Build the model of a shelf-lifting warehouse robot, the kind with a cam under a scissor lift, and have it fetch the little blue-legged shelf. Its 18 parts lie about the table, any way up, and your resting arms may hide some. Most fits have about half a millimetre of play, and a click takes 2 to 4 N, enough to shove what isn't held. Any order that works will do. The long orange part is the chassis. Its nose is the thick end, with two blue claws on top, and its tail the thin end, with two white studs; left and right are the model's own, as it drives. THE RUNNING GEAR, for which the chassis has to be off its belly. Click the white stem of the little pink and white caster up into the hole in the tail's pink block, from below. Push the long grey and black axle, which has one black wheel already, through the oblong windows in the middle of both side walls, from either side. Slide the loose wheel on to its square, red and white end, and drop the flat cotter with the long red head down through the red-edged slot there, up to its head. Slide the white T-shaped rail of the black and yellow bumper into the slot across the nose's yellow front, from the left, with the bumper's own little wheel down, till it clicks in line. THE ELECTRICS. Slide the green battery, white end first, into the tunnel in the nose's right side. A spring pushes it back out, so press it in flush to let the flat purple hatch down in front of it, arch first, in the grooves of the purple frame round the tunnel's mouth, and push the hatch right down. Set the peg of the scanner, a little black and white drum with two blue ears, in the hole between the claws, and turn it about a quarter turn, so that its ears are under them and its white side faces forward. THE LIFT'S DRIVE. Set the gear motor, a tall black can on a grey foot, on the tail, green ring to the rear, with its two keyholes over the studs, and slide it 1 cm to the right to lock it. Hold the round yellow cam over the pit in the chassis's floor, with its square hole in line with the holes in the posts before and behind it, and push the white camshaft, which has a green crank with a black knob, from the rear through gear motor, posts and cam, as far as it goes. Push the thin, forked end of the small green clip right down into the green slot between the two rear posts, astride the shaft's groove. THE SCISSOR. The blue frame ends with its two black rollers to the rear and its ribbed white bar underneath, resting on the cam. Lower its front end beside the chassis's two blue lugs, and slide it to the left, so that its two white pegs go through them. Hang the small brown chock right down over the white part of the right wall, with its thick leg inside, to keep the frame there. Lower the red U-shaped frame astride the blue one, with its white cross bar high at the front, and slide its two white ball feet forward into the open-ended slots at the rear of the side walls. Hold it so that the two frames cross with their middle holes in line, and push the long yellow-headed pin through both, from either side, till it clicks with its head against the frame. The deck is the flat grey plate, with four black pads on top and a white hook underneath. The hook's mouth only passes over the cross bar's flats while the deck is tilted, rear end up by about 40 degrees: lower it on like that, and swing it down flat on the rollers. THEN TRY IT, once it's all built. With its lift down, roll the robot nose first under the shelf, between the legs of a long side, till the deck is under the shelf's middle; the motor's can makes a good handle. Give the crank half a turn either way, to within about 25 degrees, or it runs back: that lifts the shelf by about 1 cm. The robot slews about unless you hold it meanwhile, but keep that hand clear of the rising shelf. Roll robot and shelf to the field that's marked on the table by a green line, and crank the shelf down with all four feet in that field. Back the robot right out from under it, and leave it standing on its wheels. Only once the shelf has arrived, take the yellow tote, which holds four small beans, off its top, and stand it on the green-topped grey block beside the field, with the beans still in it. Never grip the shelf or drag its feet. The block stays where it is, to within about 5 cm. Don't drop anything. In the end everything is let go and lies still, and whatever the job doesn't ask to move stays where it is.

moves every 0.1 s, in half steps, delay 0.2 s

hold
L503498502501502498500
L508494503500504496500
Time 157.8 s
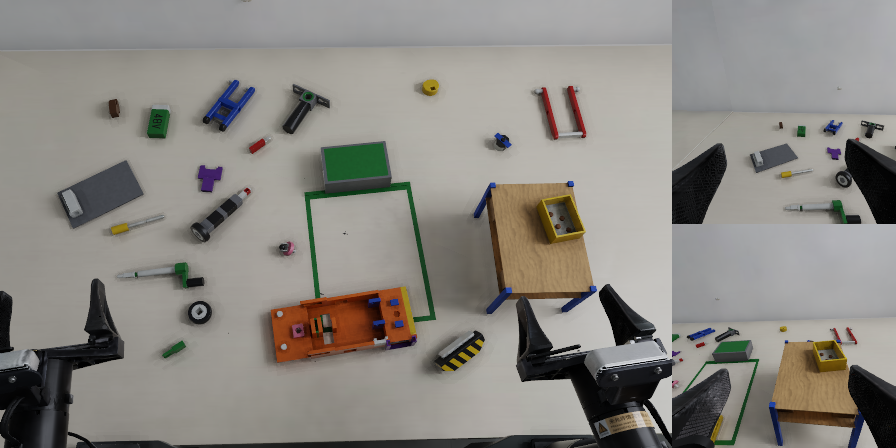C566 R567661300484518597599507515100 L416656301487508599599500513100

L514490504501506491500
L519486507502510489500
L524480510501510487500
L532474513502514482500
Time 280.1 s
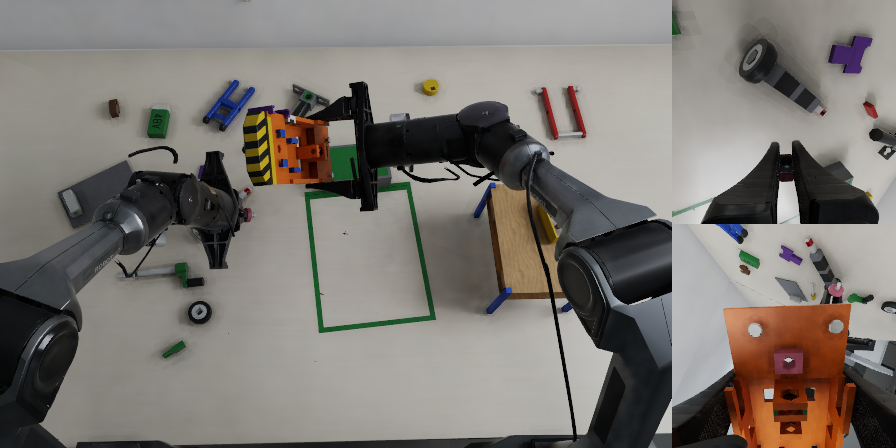C566 R490663351406534509507544411080 L460697343519592533495467594011

R494454494500498512490
R494454494500498512490
R495458492498498511490
R497464493502498508490
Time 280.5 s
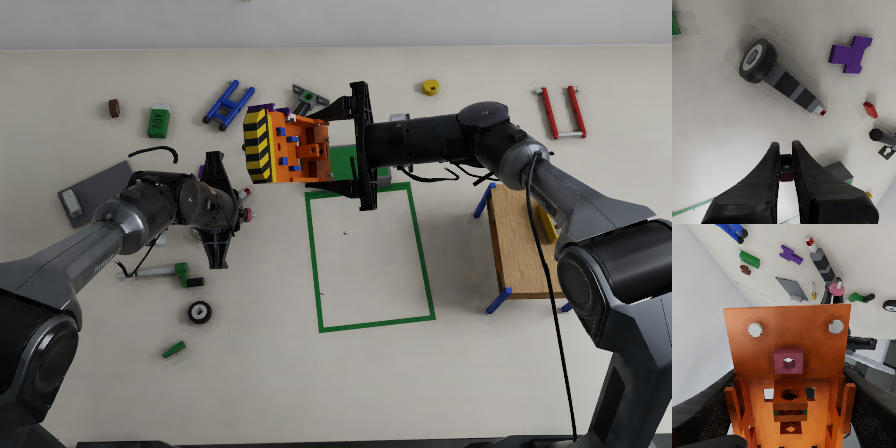C566 R490663351406533509506544410080 L460697343519592533495467594011

R498472496501498506490
R498486499
R500496500
hold
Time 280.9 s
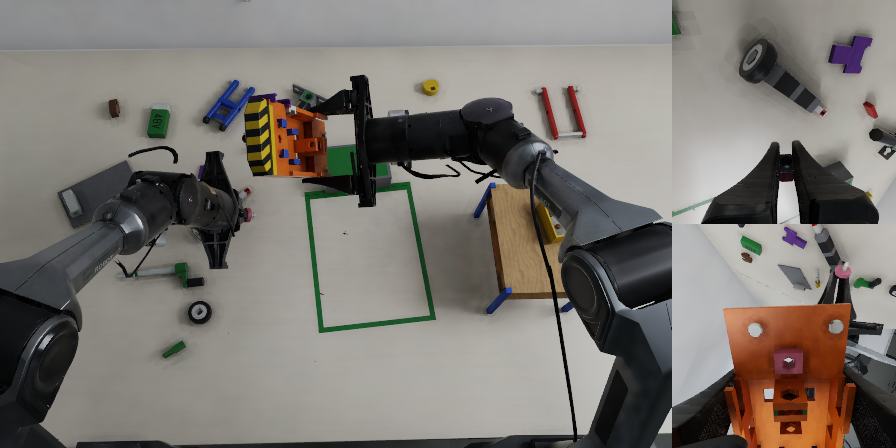C566 R489658350405529508505543410080 L460697343519592533495467594011

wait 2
R507482507500502500490 L505490496495502497490
R516462512500504500490 L509482489490504494490
R534452528500510500490 L520484487486508484490
R551454539500514500490 L530490481483510478490
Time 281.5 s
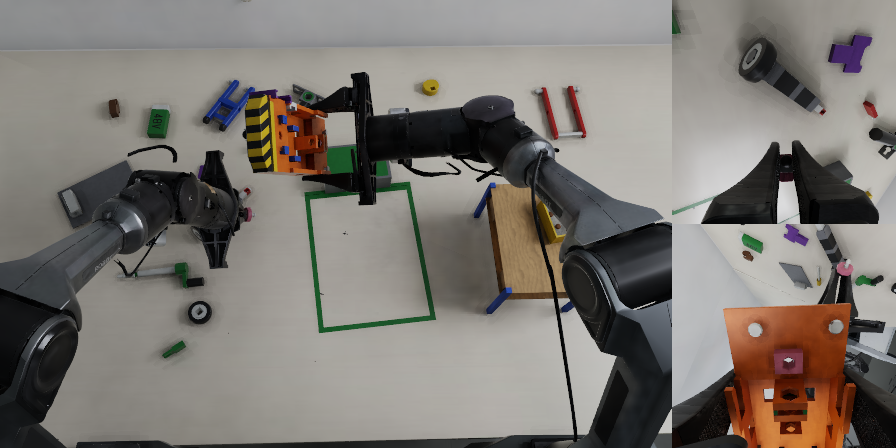C566 R489657351405529509504543410080 L461696343520593532496468595011

R547470534500512500490 L528498485485510479490
R552476537501514498490 L537496490487512475490
R556476539501514498490 L543496491486514470490
R543482529499510497490 L536500492487512475490
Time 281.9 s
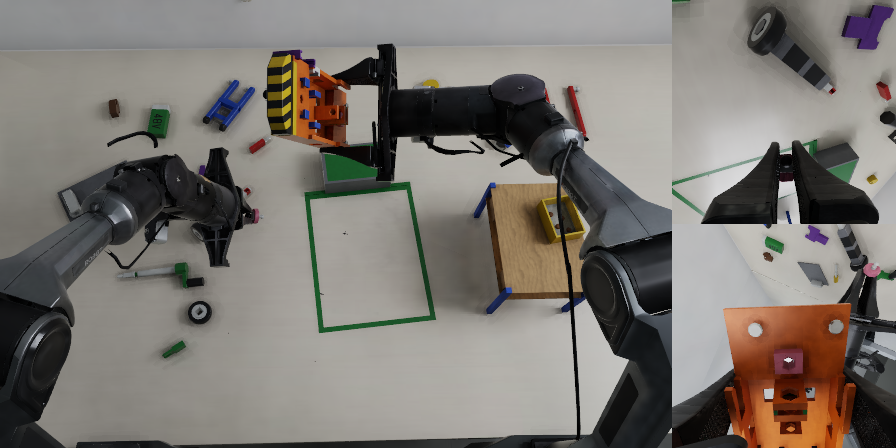C566 R497649357405527516497543410080 L465693341531592524497475597011

R543482526499510497490 L543494496490514470490
R540484523499510497490 L547486501493514465490
R528490515501506498490 L553474509500516458490
R515496509 L554464515504516455490
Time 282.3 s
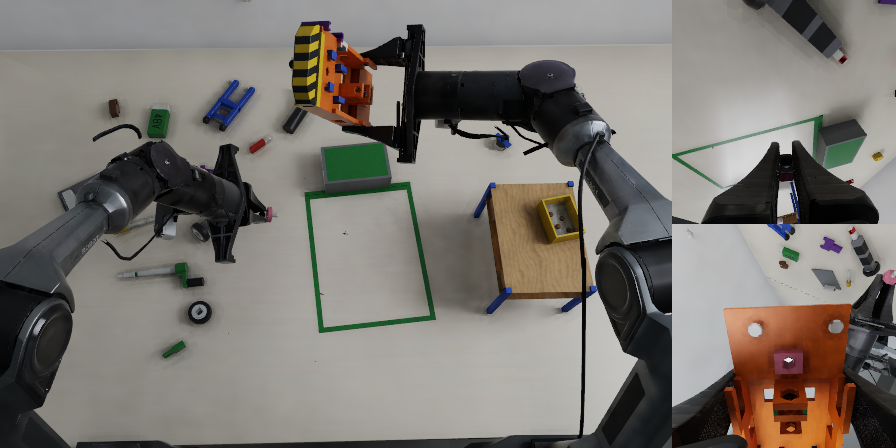C566 R504645362407528522491543410080 L471691340547587517500480598011

R502500504 L550456522510514454490
R499502502 L546452528512512454490
L538448533516510456490
R498504499 L531450533517506461490
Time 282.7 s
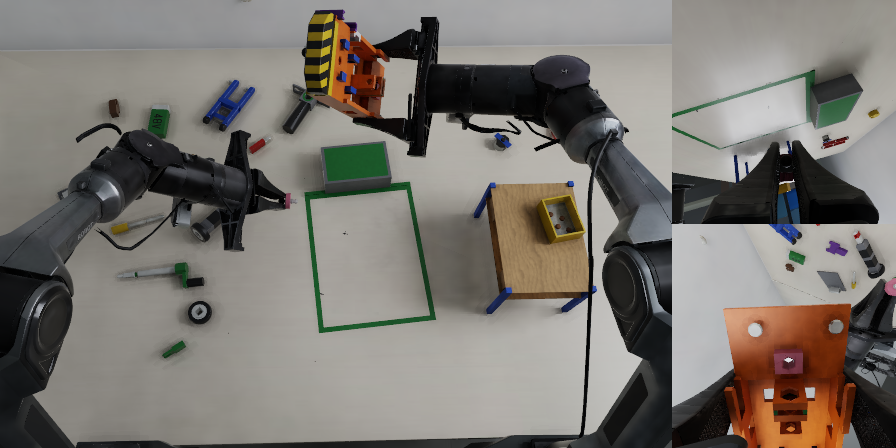C566 R507644363407527525489543410080 L479684343568572516503476597011

R500504500 L522464525513504471490
R500504500 L517470522510502476490
L513476517508502479490
L511480516509502482490
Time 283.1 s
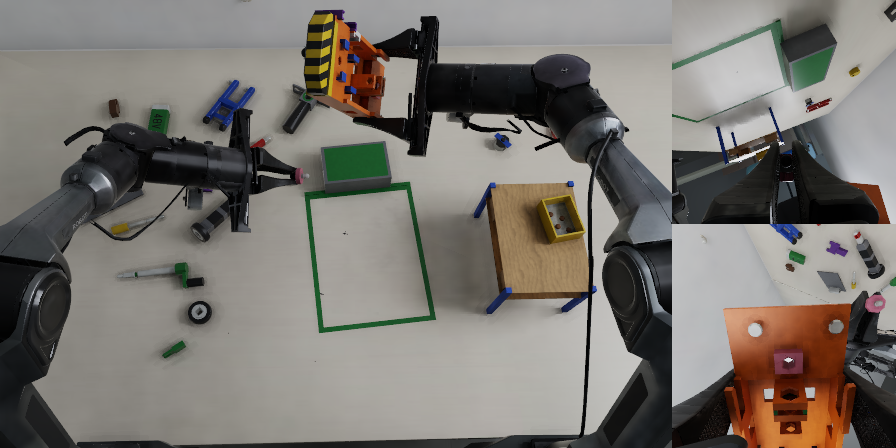C566 R507644363407528524490544411080 L484675348581555520500466594011

L508484514507502485490
L505492510505502489490
L504494509504502490490
L505496508504500490490
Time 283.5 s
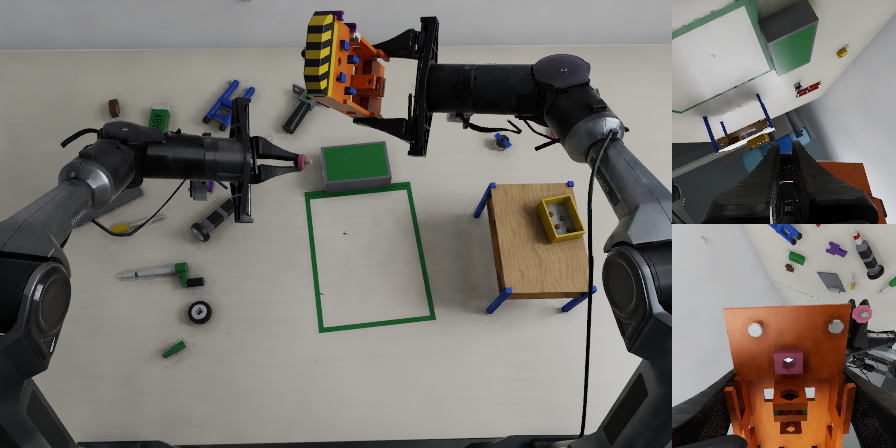C566 R507644363407528524490544411080 L485671351586547522497461592011

L504494509504500490490
L504492509504500490490
L503496507501500491490
L504500505500500493490
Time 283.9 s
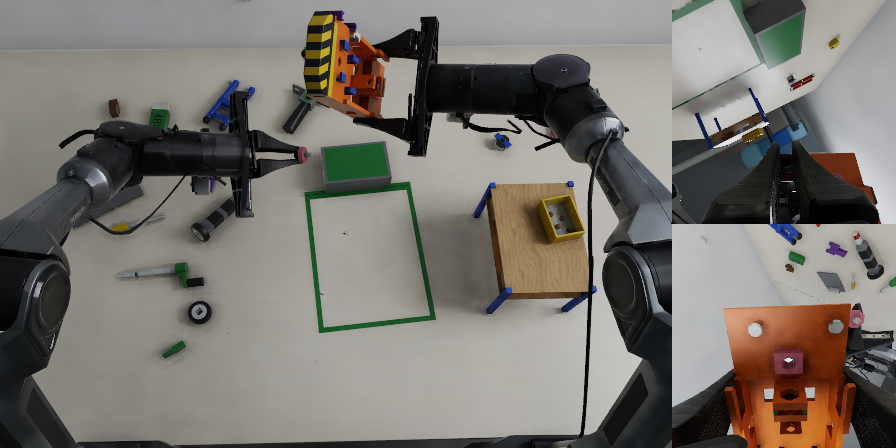C566 R507644363407528524490544411080 L485668353587542524496457590011

L503504502
L502508501
L502508501
L502510501
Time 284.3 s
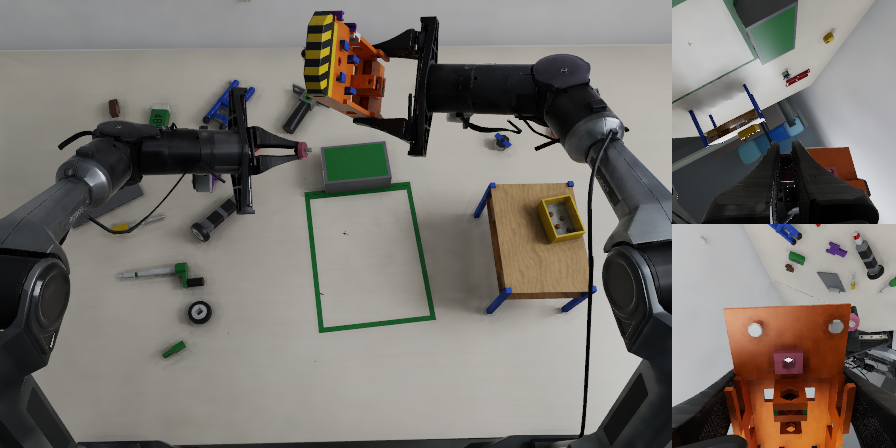C566 R507644363407528524490544411080 L486667354588539525494456590011

L502506501
hold
hold
hold
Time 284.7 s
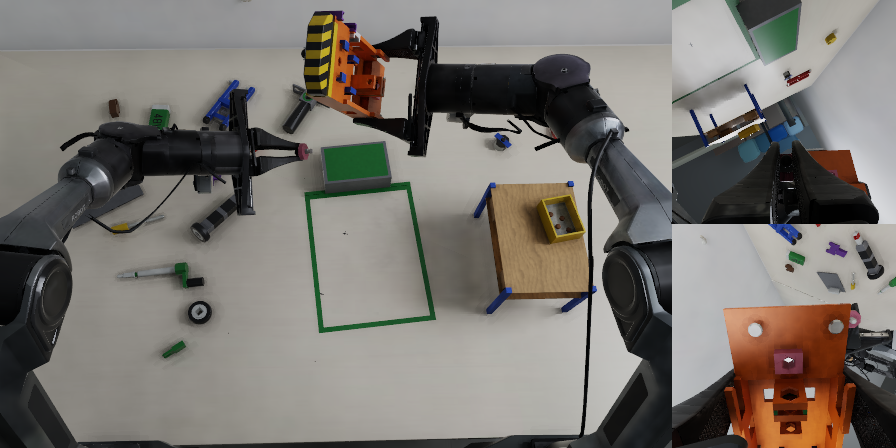C566 R507644363407528524490544411080 L486668354589539524494457590011

R480510490501496498490
R462518479499492497490
R442526464498486499490
R431532452498482499490
R446528462500484500490
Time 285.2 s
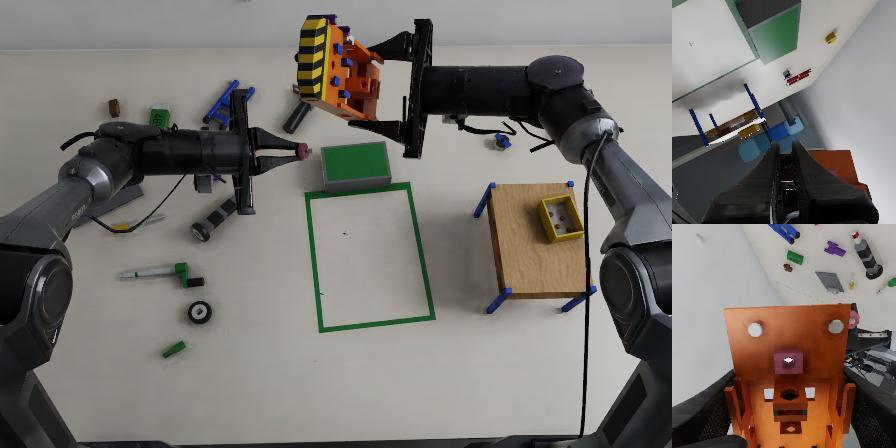C566 R504645362407529523492544410080 L486668354589539524494457590011

R451524465500486500490
R456522468499488502490
R461520469499490502490
R464520471499490502490
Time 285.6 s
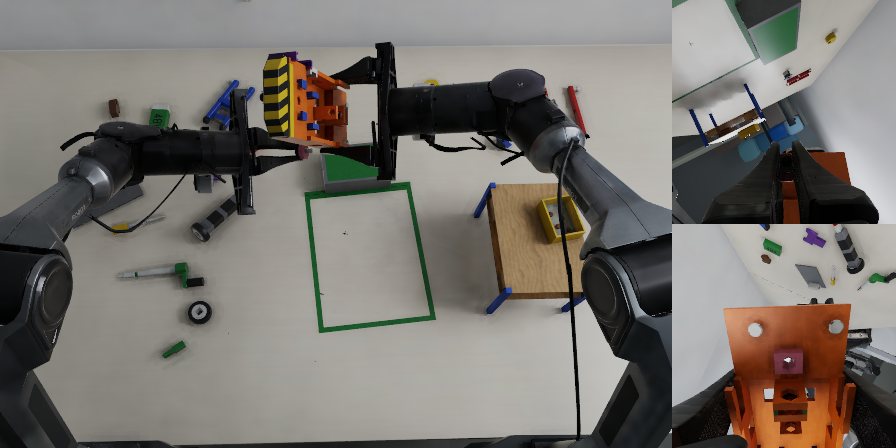C566 R495649355406530514501544410080 L486668354589539524494457590011

R475522480499494502490
R483524489
R491524495
R494524499
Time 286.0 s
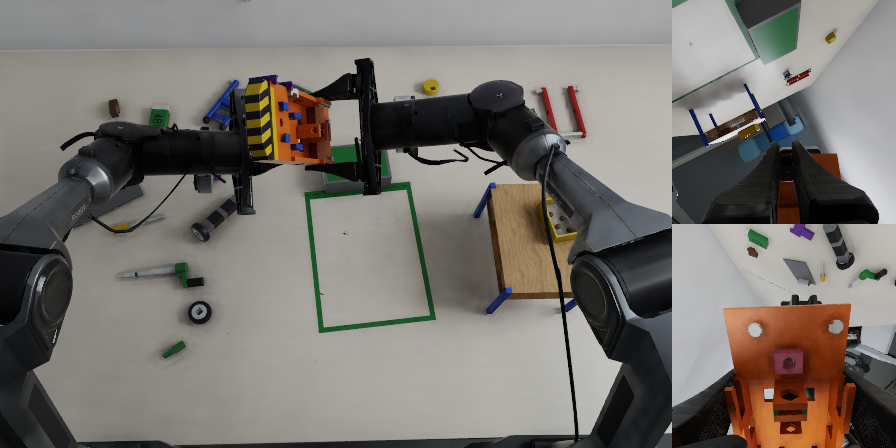C566 R490652351405530509505544410080 L486668354589539524494457590011

R495518497499498502490
R495516497
R495518497
R496518495
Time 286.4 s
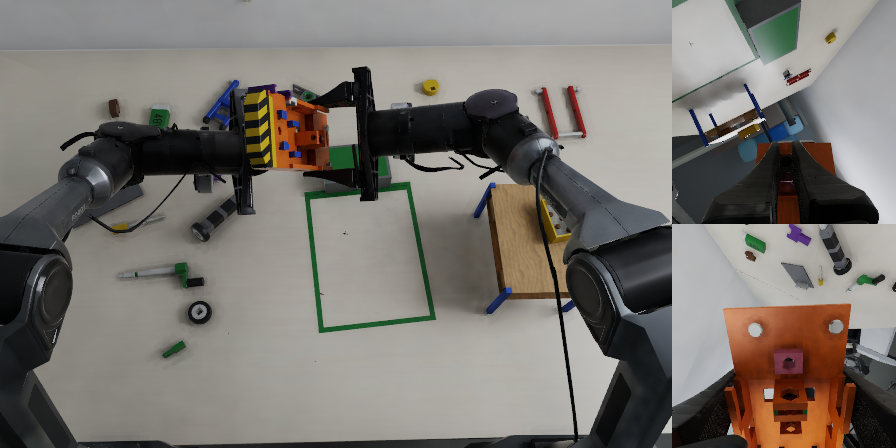C566 R490656351405530509505544410080 L486668354589539524494457590011

R496514495
R496508495
R497504498
R498502496
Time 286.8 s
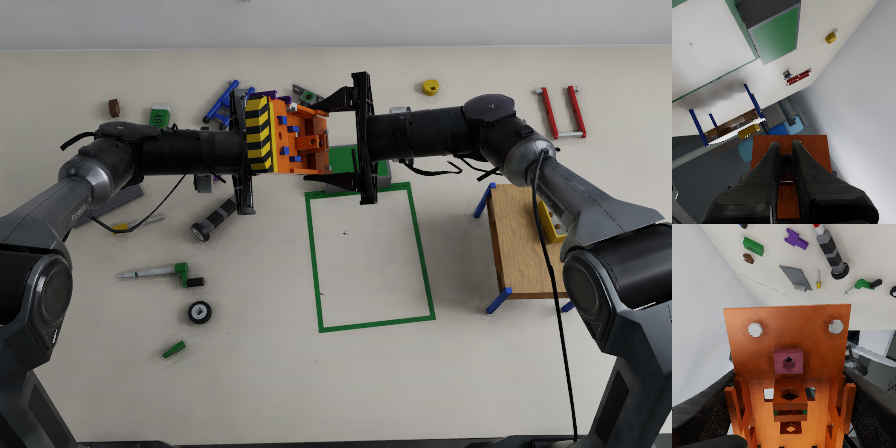C566 R489658351405530509505544410080 L486668354589539524494457590011

R498502496
R498502496
R498502496
R498502496
R498500496
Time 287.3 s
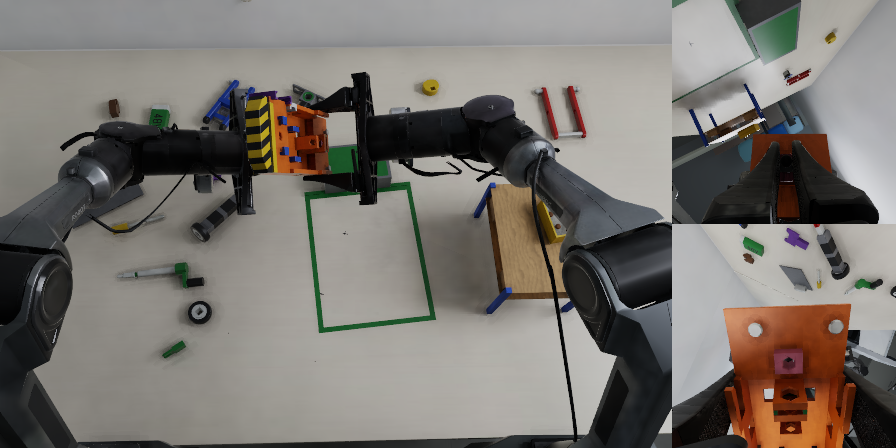C566 R489658351405530509505544410080 L486668354589539524494457590011

hold
hold
hold
hold
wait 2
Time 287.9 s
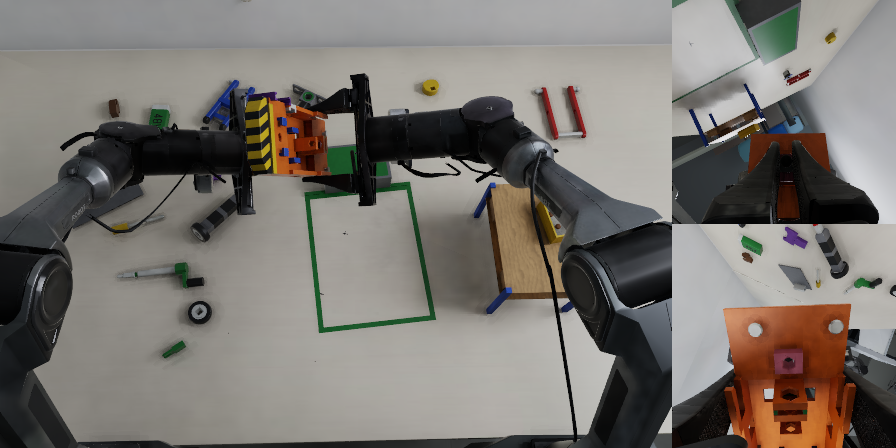C566 R489658350405529509505543410080 L486668354589539524494457590011

L501498503
L501496506503500502490
L501498506
hold
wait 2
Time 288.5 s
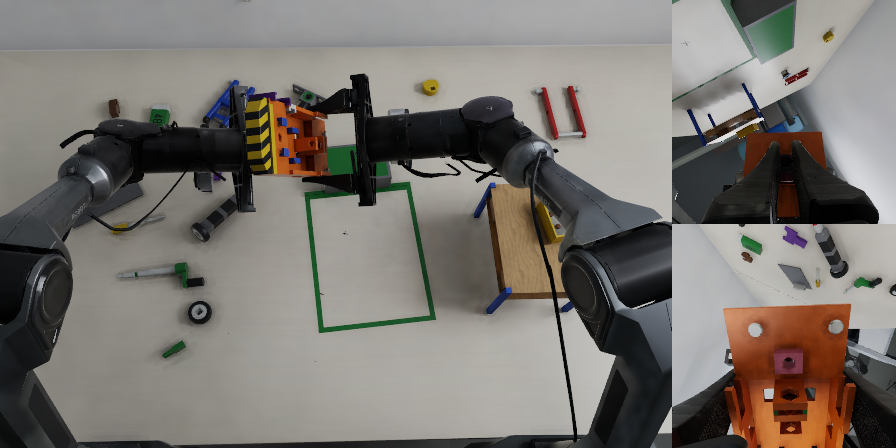C566 R489658350405529508505543410080 L486667354589538525494456590011

hold
hold
L500504500
L499504502500498500490
L499504502
L498504499
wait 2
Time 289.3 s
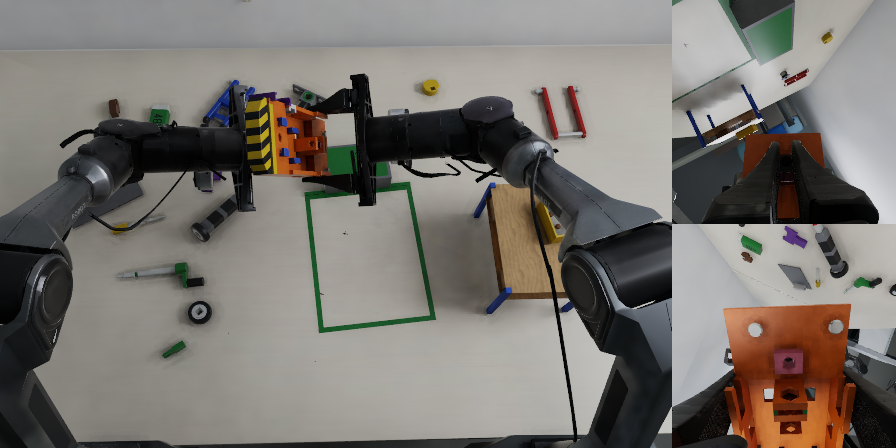C566 R489658350405529508505543410080 L486667355589539525494456589011

hold
hold
hold
hold
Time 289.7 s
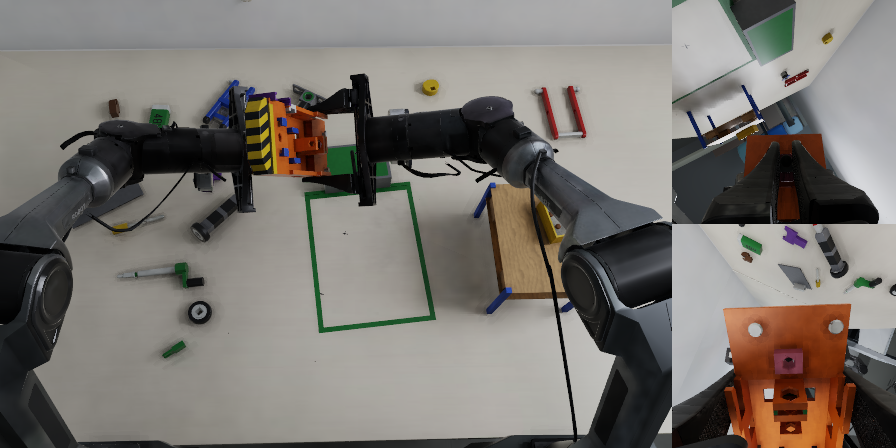C566 R489658350405529508505543410080 L486668355589539525494456589011

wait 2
L501498498
L502496497
L504496498
L506494499
L507492500
L510490499
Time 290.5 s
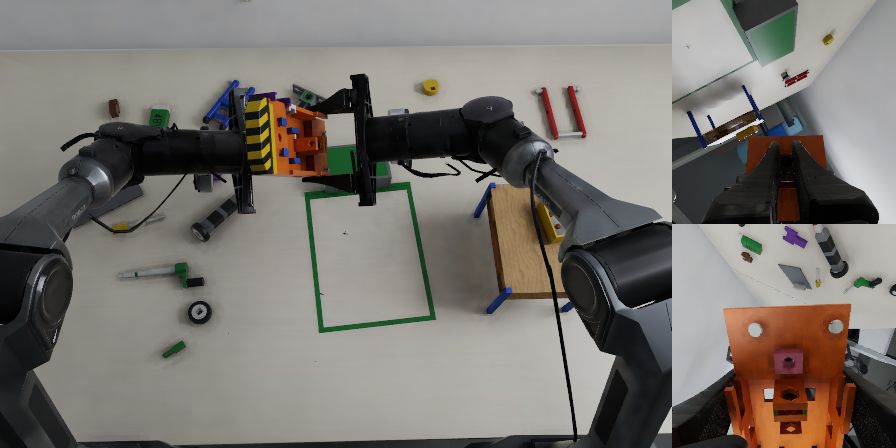C566 R489658350405529508505543410080 L486668354589539526493456590011

L513490498
L513488498
L512488500
L512486500
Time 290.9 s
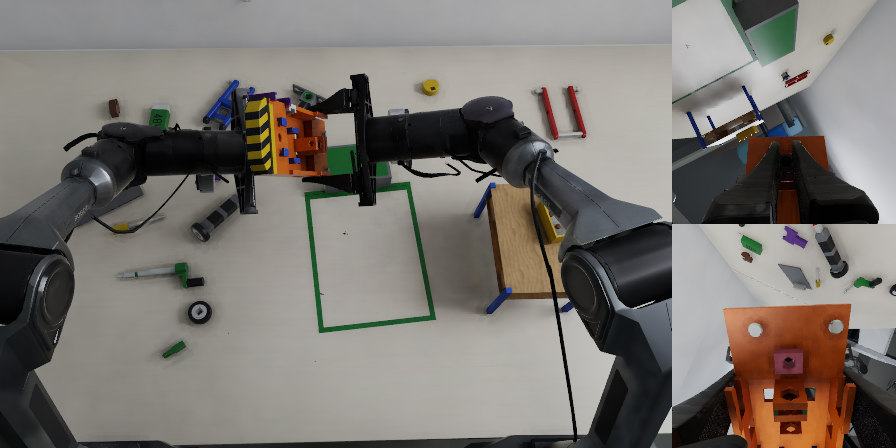C566 R489658350405529508505543410080 L486669354588539526493456590011

L512486500
L514484500
L520480498502504497490
L524476496502506497490
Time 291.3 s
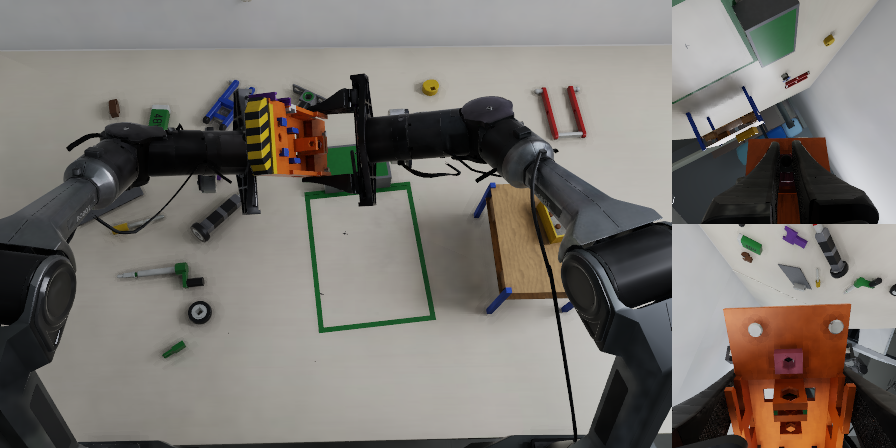C566 R489658350405529508505543410080 L487669354588540526493456590011

L528474496503508495490
L532472494503510495490
L536472492503510495490
R495500497 L540470489503512495490
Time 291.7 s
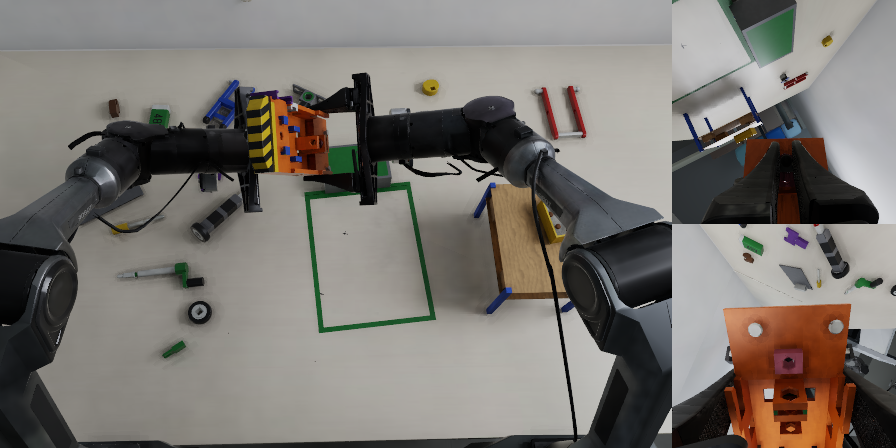C566 R490658351405529509505543410080 L487669355588540527493456590011

R494502494 L541468488504514493490
R493502493 L544466485504514493490
R489502491 L500500500500500500490
R487502490 L500500500
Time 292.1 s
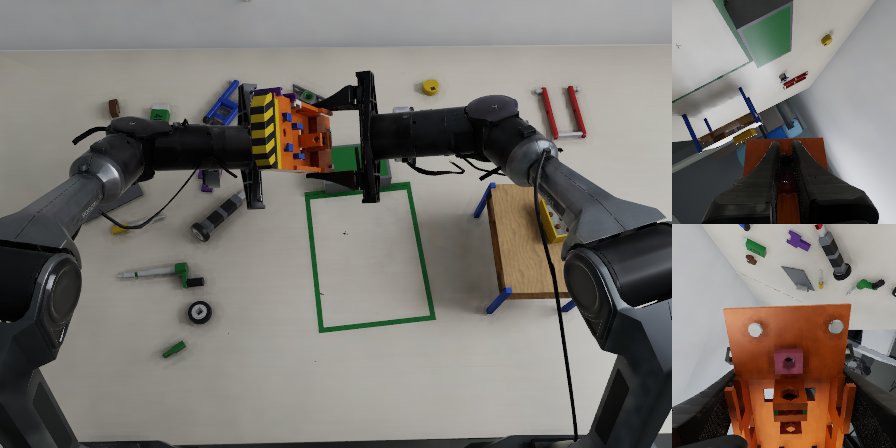C566 R491658352405529510504544410080 L489668356588540526493456589011

R487502490 L503498499
R494502494 L507494497
L511492493
L511492493
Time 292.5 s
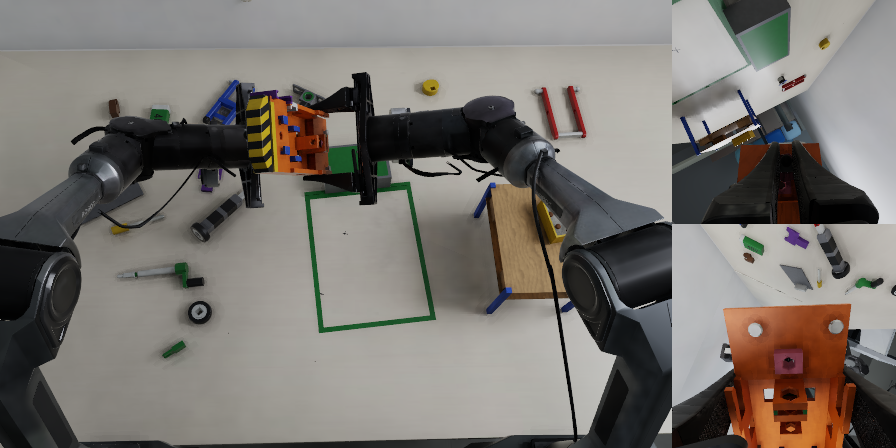C566 R489658351405529509505544410080 L488669357587541527492456589011

L511492493
L501492491
L490492489
L490492489
L486490489500504496490
R503498502 L484488488
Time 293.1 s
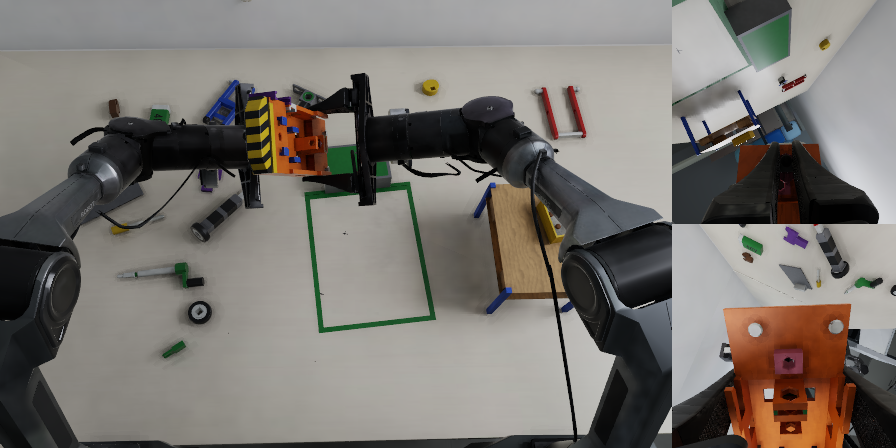C566 R489658350405529509505543410080 L487669357587540527492456590011

R504498505 L483486489
R507500507 L487488487
R508500510 L490490482
R508500510 L492492479
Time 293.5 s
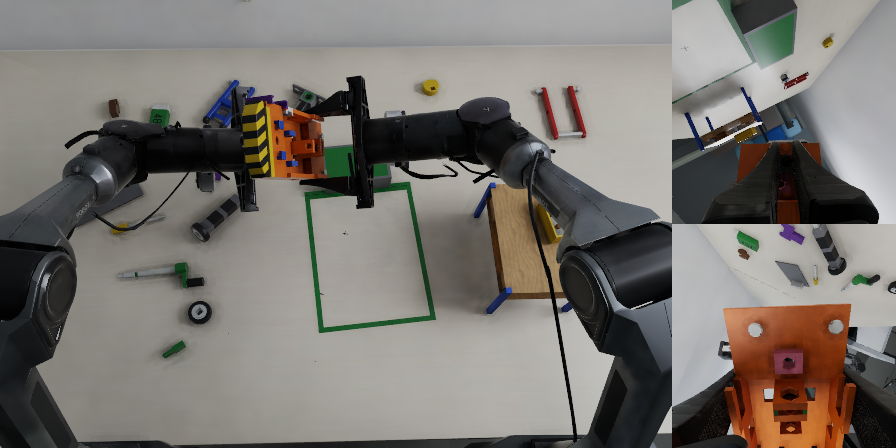C566 R488658349405529507507543410080 L486669355588539526493457590011

R505500508 L493492481
R506500506 L493490489
R506500506 L491492495
R506500506 L491492499
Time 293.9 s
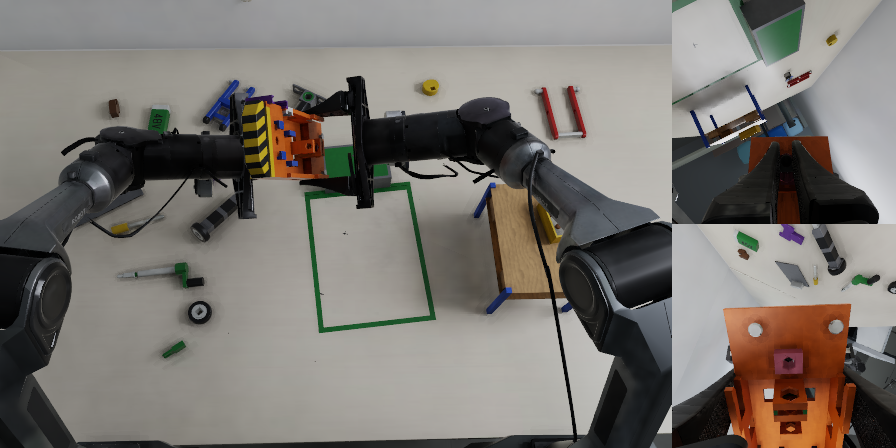C566 R488658349405529507507543410080 L486669352588539525493457590011

R504500505 L491492499
L491494499
L493494500
L493496500
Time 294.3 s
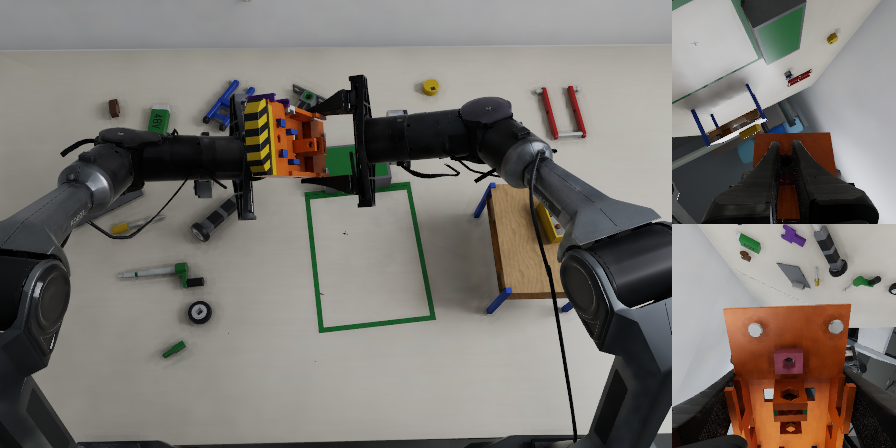C566 R489658350405529508506543410080 L486668352589539525494457590011

L494496501
L494498501
hold
hold
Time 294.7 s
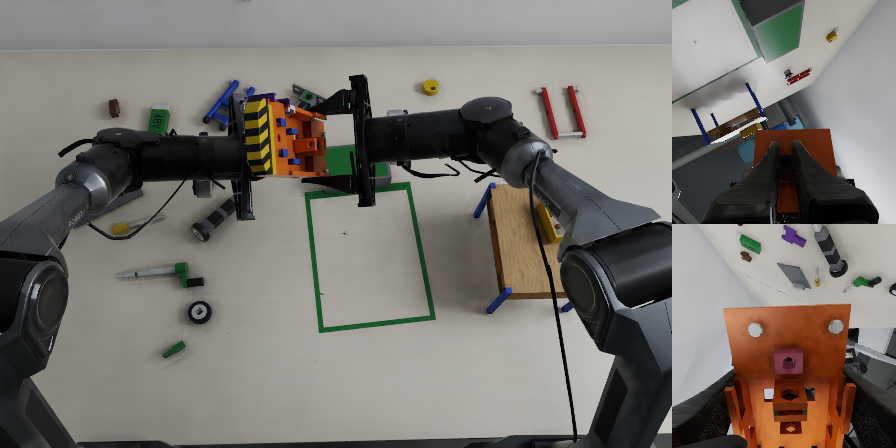C566 R489658350405529508506543410080 L486668352589539525494456590011

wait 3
L501496506
L503490511501500498490
L502486515
L502482520502500497490
L502488515
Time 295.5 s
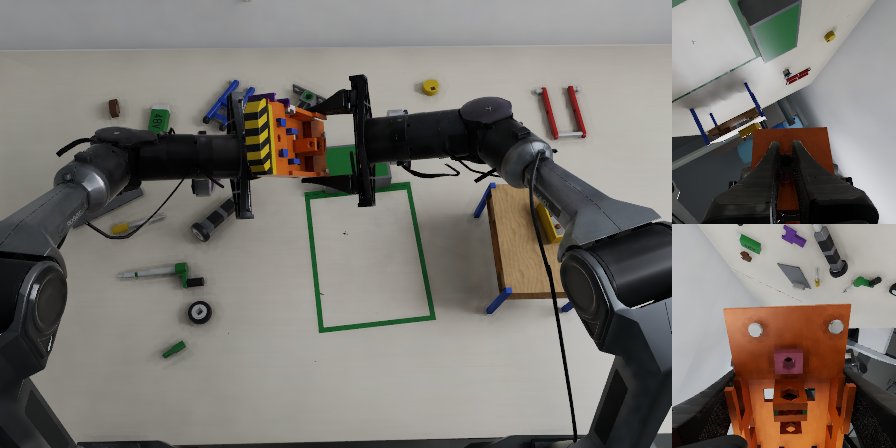C566 R489658350405529508506543410080 L485667352589538526493455589011

L504496509
L504500505
L502500504
L502500504
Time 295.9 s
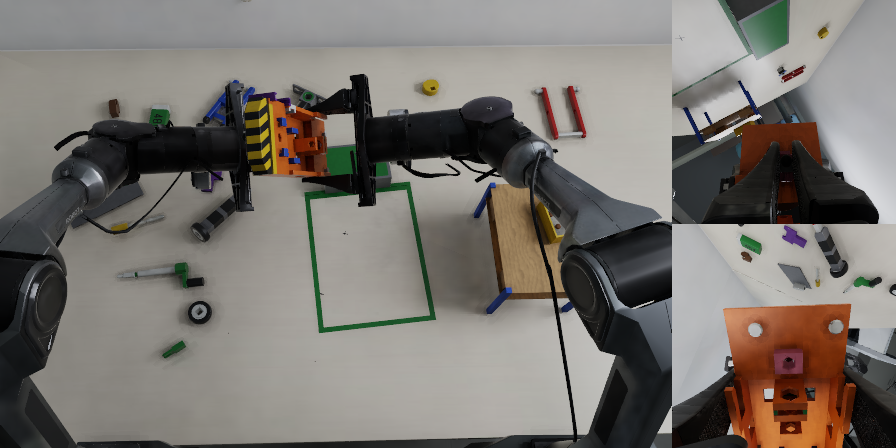C566 R489658350405529508506543410080 L485665354589537527492454589011

L502502504
hold
hold
hold
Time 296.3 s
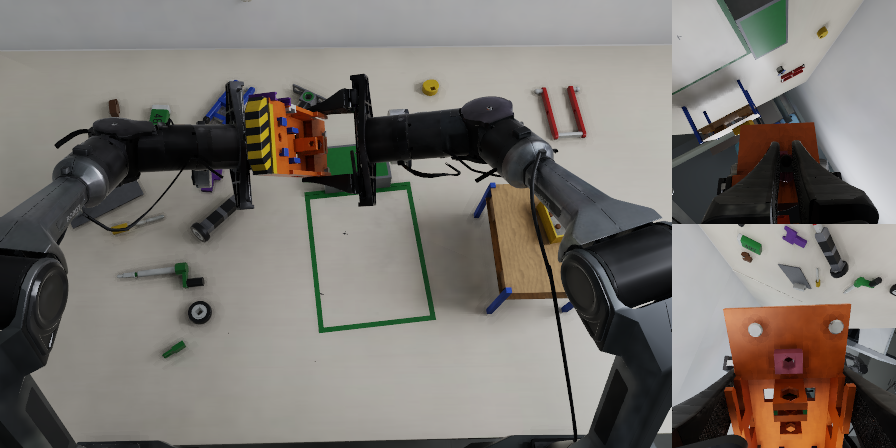C566 R489658350405529508505543410080 L485665355589537526492455589011

hold
L502508497
L504514498
L505518496498502503490
L505522496
L505518496
L504514498
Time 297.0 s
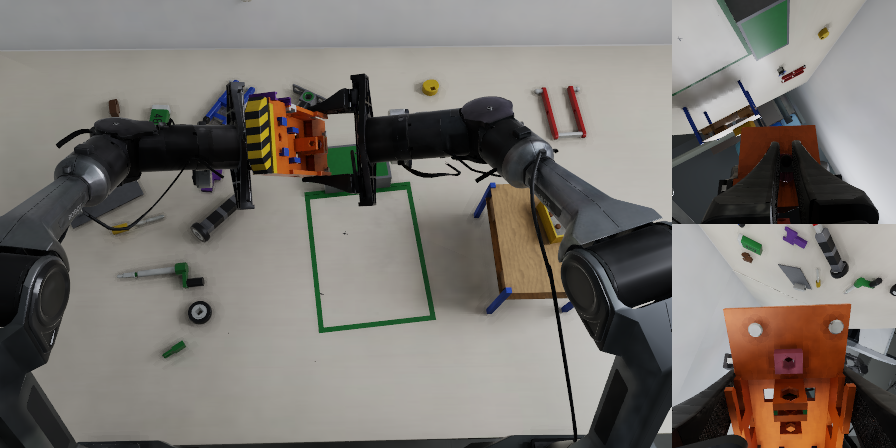C566 R489658350405529509505543410080 L485666355589537526493455589011

L503510499
L501510498
L501508498
L501508498
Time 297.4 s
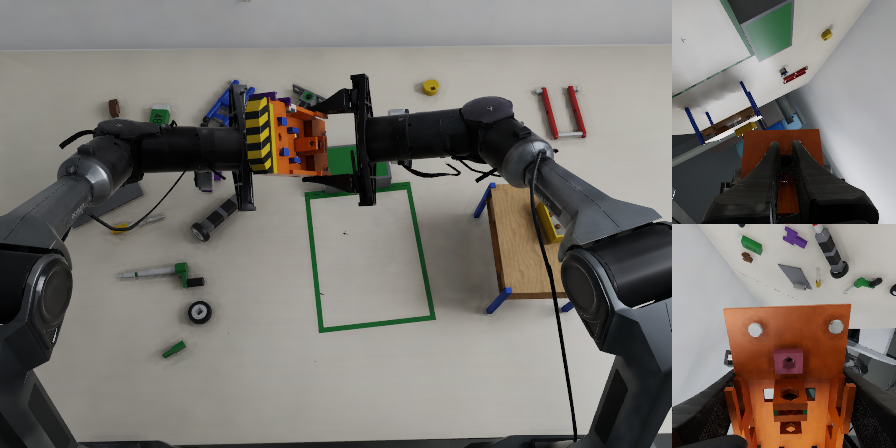C566 R489658350405529509505543410080 L486667355589537525493456590011

L501508498
L500508500
L500506500
L499504502
hold
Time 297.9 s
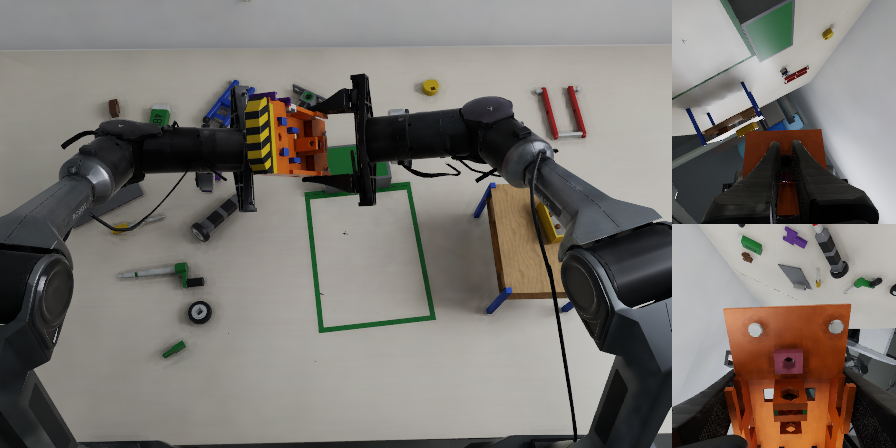C566 R489658350405529508505543410080 L486667354589537525494456589011

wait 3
L501500498
L502498497
L502496497
L503494495
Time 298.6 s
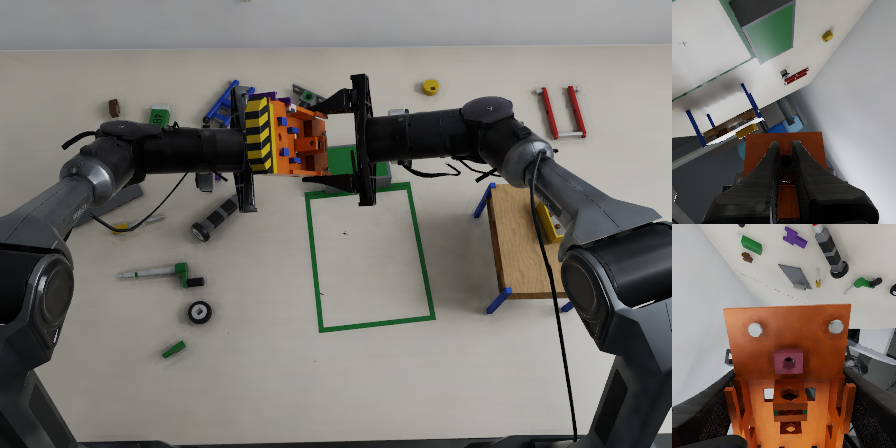C566 R489658350405529508505543410080 L486668354589538525494456589011

L502494497
L504496498
L503496499
L504496500
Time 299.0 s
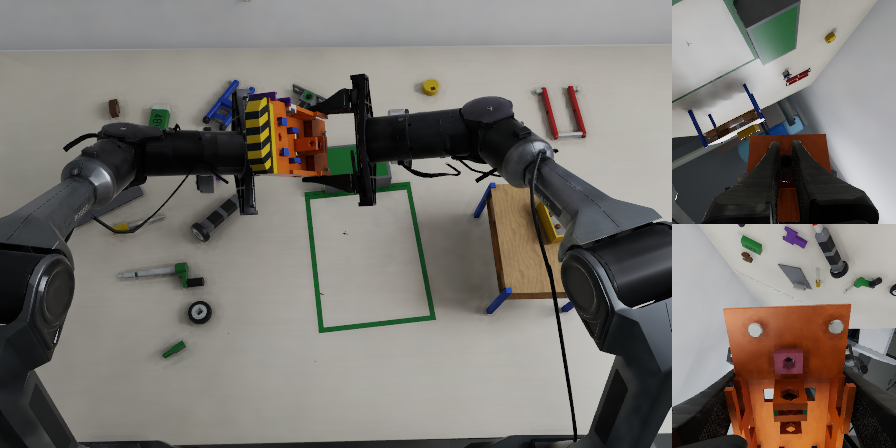C566 R489658350405529508505543410080 L486668354589539525494456590011

L503494502
L504494505
L504490505
L503488507
L503486507
L504484505
L503484502
L503484502
L504484500
L507486500
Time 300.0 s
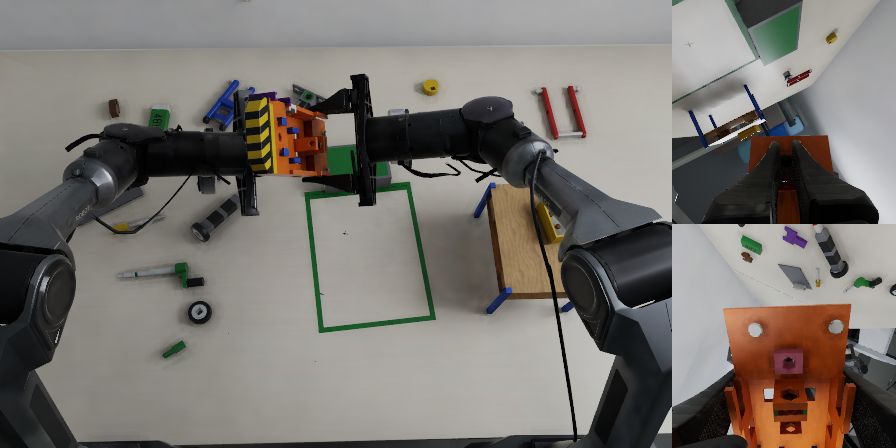C566 R489658350405529508505543410080 L487669354589539525494457590011

L506486501
L506488501
L507486500
L507486500
L507486500
L507486500
L506486501
L506488501
L504488500
L504488500
L504488500
L504490500
L504492498
L504492498
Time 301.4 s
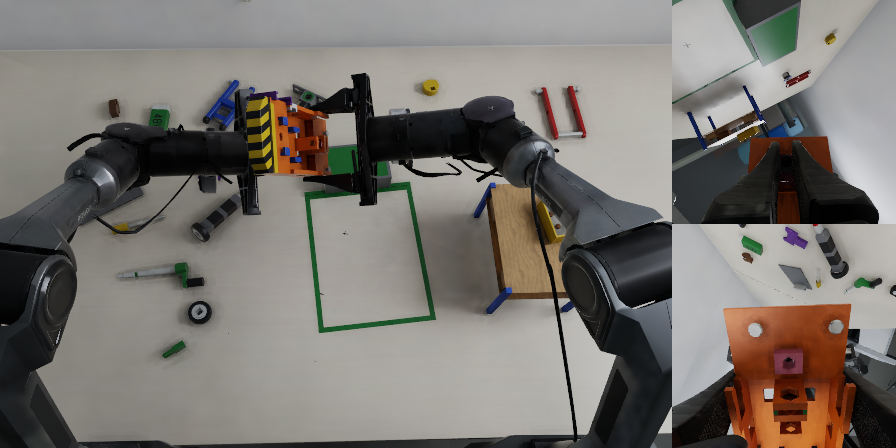C566 R489658350405529509505543410080 L487669354588539525494456590011

L504494498
L504494498
L504496498
L503496499
L501496498
L501496498
L501496498
L501496498
L500500500
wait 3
L497498501
L494498501
L494498501
L494498501
